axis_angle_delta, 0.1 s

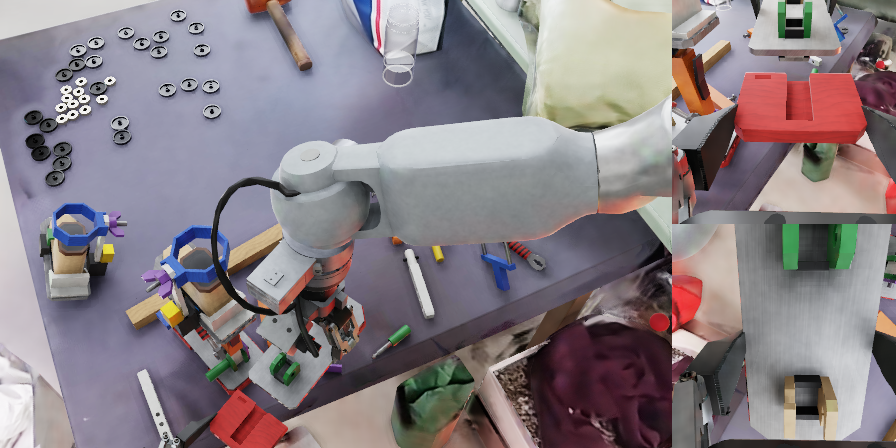R 451 -72 192, -5 8 -100, 88 48 0, 76. L 378 57 188, 46 -82 -35, -87 -49 -1, 80. Camera 107 52 1030, 50 -23 -84, -42 -91 0

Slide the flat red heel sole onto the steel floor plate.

right position: 0.0 0.1 0.3; rotation: 0.57 -0.19 0.80 0.2; gripper: 6.2
left position: 0.6 -0.6 0.0; rotation: -0.82 0.46 0.33 0.1; gripper: 6.6
